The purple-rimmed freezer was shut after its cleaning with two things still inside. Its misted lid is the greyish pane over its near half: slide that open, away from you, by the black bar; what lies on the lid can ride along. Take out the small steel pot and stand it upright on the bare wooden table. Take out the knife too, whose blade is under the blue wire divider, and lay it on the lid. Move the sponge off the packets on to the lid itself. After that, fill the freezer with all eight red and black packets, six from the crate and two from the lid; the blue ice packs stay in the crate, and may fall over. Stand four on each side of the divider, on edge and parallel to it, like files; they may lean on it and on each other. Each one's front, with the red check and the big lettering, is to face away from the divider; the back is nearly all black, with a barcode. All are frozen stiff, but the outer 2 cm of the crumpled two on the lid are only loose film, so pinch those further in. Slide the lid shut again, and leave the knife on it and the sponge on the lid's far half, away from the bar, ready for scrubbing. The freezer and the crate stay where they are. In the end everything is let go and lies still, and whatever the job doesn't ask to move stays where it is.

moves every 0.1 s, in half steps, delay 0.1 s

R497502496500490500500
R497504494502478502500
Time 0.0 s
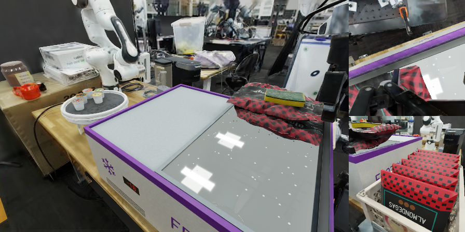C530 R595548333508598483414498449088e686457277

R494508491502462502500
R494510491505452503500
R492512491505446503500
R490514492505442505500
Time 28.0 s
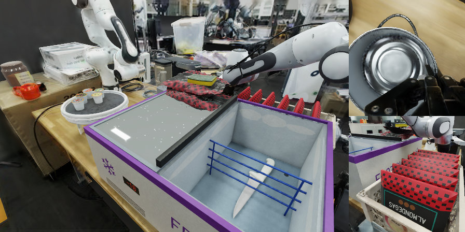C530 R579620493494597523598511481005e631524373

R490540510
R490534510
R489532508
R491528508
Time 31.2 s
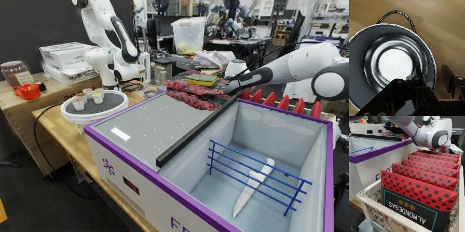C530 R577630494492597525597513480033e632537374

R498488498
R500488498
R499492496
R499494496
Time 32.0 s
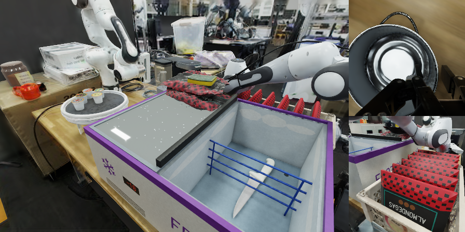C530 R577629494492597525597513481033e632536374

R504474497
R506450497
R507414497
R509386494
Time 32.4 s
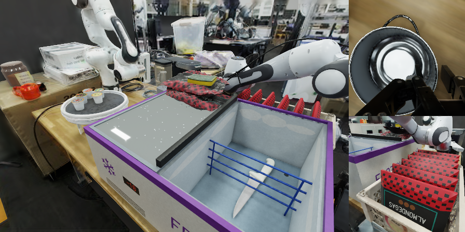C530 R576623495492596525597514481033e632532374

R512364490
R516352487
R517352470496510499500
R516358456496520499500
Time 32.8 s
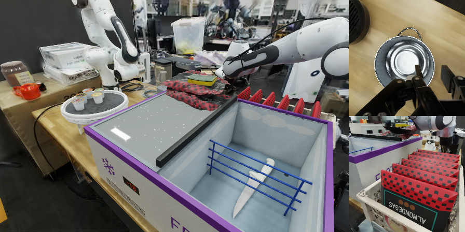C530 R576601496491596526597514480033e632518372

R516396434493536497500
R515428418493546497500
R514456410493552497500
R517470407493554497500
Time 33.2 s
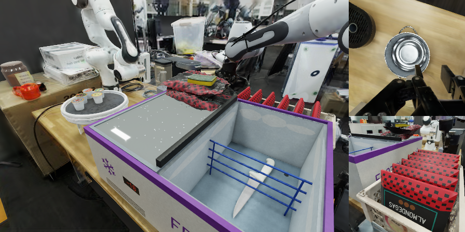C530 R576585488496597525591514460033e632502366

R520470409493556497500
R522468410494556499500
R521462415496556499500
R521460417496556499500
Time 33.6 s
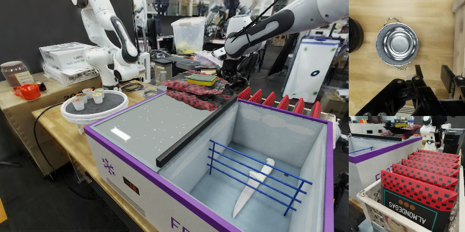C530 R576580476504598522576511435033e629491359

R521458417496556501500
R519458419496556501500
R520456421496556503500
R518456423496556503500
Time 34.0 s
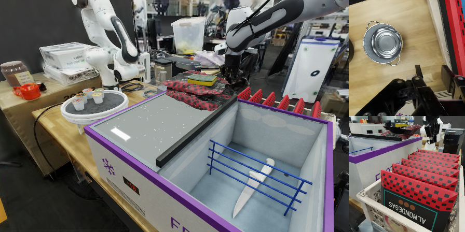C530 R577574465510598517554509416033e629483351

R518460423496556503500
R518462421499556504500
R516470422499556504500e524448453
R515476418499556506500e528448452
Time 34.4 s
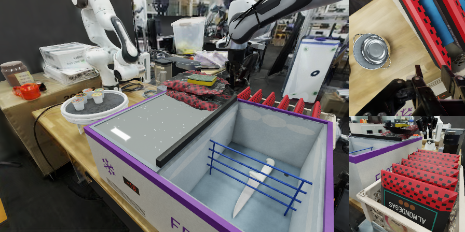C530 R579567454513598512527508404033e630476345

R517482417499556506500
R517488415499556506500
R518496411501554506500
R520500411501554506500
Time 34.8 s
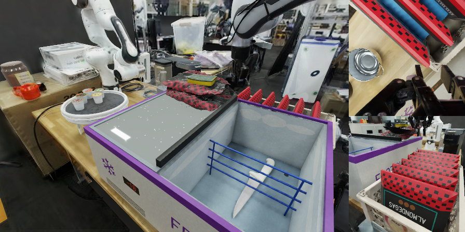C530 R580565443514599507497508400033e633470339

R520504411501554506500
R520504413503556507500
R519506415503556507500
R517506415506554509500
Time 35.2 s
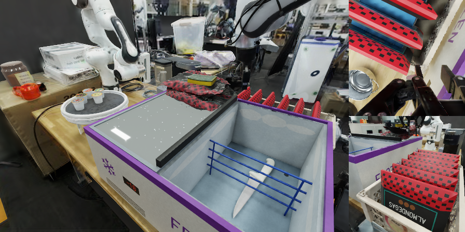C530 R583566429515599502468507405033e637465332

R515506418506554509500
R515506418506554509500
R515506418506556509500
R516506420506556511500
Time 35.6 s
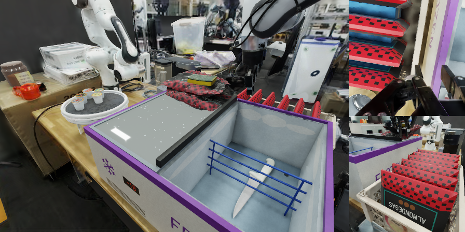C530 R585567416514599499443507418033e642460326

R516506420508554511500
R516506420508554511500
R514504420506554511500
R514504420506556511500
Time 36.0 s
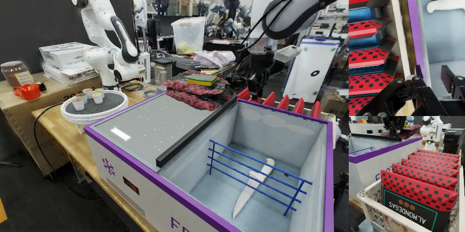C530 R587568404511599497422507438033e649456320

R514506420506556511500
R512506421506556509500
R512512422508554509500
R508514423508554509500
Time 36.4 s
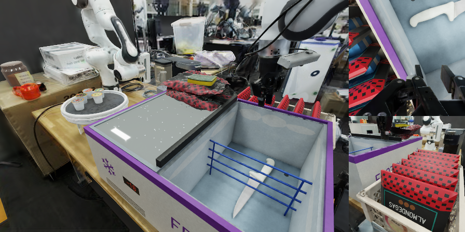C530 R589569392508600495407506464033e657453314

R508522425508554511505
R509526427508556511505
R510534431510556508511
R509536437510552508507
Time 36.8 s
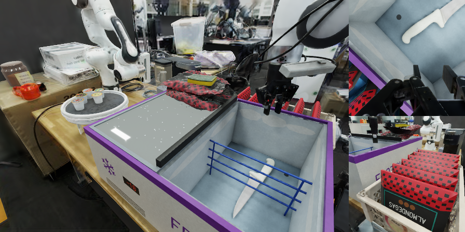C530 R591573381505600495400505492039e663452310

R506528456507538507505
R504526467507534507506
R504524477507530507506
R502522479507528507506
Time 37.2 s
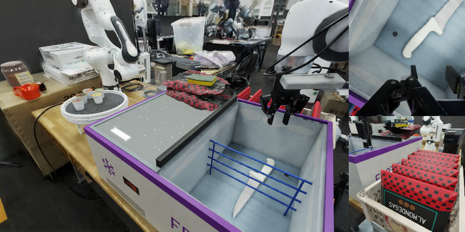C530 R592578373504600496401504512050e666452307

R503520483507524505500
R502514489507518505500
R501510494507516505500
R501510496507514505500
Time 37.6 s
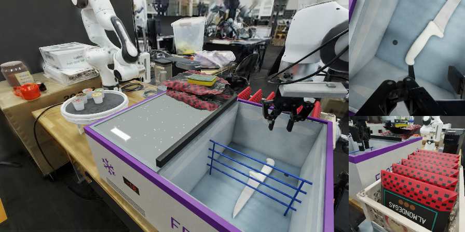C530 R592581369503600497403504522051e667452306

R501510496505514505500
R501510496505514505500
R500510498505514505500
R498506502505510505500
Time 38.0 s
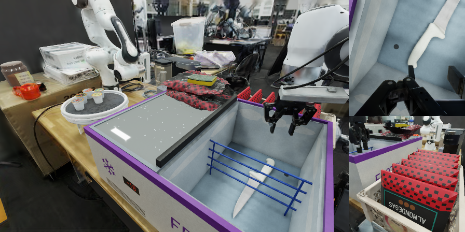C530 R593582367503600497404504529051e668452305

R497502505505506505500
R498498509505502505500
R496498509505502505500
R498498511505500505500
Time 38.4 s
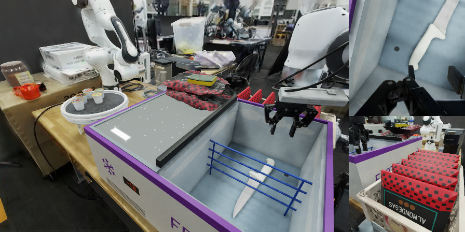C530 R593583367503600498405504531051e668452305

R498498509505500505500
R500498508
R499498504
hold
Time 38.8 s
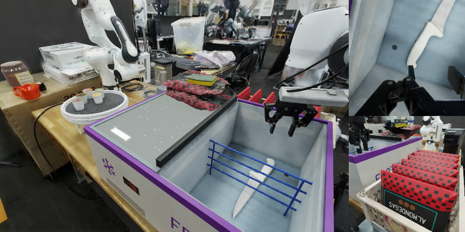C530 R592583368501600500405501531051e668452304

hold
hold
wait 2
R500522500500508500500
R500544500500518500500
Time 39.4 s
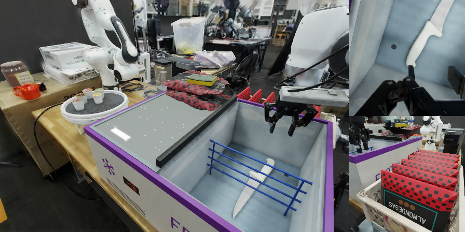C530 R592583368500600500405500531051e668452305

R500572500498530500500
R498594500498538498500
R494586501498534498500
R492592501496538499500
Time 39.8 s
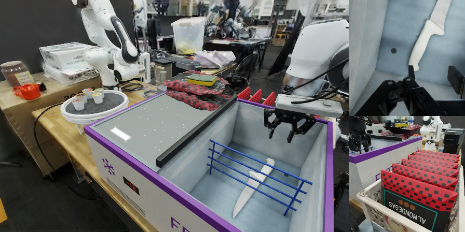C530 R593592368500600501410499544051e663452308

R490596502496540499500
R490584502496536499500
R490590502498538498500
R491596504498540498500
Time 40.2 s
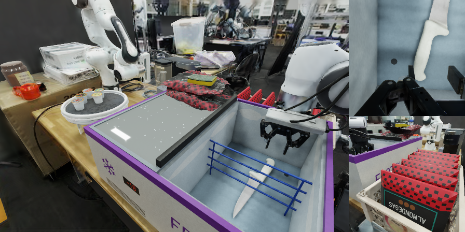C530 R593603368500600501419499559051e653454314

R491586504498536498500
R493588503498528498500
R491582504498522498500
R489576506498516498500
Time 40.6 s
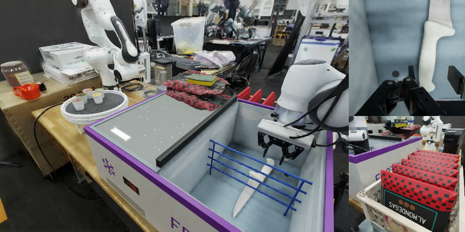C530 R594614367500600500428499569051e644458319

R487568508498514498500
R488560510498510498500
R488552510498508498500
R490544510
